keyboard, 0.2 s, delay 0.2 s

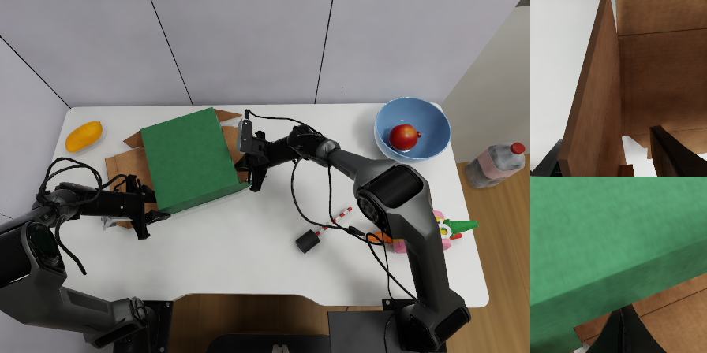R -99 784 376, -74 67 6, 7 0 100, 0. L -290 777 261, 56 80 20, -36 3 93, 45. Camera 862, -3 91 41, 100 4 0

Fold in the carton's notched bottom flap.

L> x4
